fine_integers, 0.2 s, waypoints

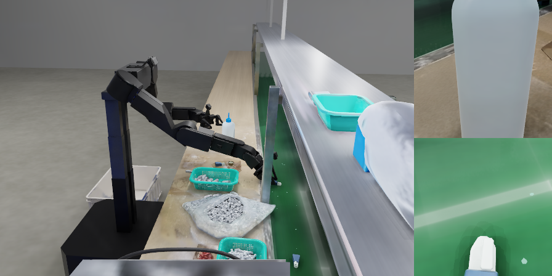R 716 -258 10, 71 -22 -67, -30 -96 1, 43. L 407 251 106, 72 -67 -14, -68 -73 1, 96. Camera 554 -1829 788, -9 93 -34, 100 10 0
71579,-25835,1042,27253,-4094,12192,4325,40666,25133,10569,19240,-7497,16652,9552

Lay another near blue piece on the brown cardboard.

71607,-25750,863,27334,-4132,12085,4422,40668,25111,10558,19240,-7498,16652,9610
